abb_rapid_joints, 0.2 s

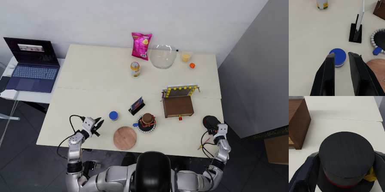R joints -5 -47 -22 22 33 12 39, 320 -373 74, 93 14 -34, 15 -99 -1, 62. L joints 24 63 47 -18 -54 37 -47, 257 284 175, 77 -48 -42, -52 -85 0, 17. Camera 56 42 1001, 40 2 -92, 7 -100 1
T_ROB_R: MoveAbsJ [-4.9,-46.9,-22.2,21.8,32.8,12.5,38.5], vmax, fine, tool0;
T_ROB_R: g_MoveTo 62.5;
T_ROB_L: MoveAbsJ [24.4,63.2,47.2,-17.6,-54.3,36.7,-47.3], vmax, fine, tool0;
T_ROB_L: g_MoveTo 17.2;

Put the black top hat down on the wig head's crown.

T_ROB_R: MoveAbsJ [-4.3,-47.0,-22.5,20.0,33.2,13.3,37.9], vmax, fine, tool0;
T_ROB_R: g_MoveTo 21.8;
T_ROB_L: g_MoveTo 18.8;
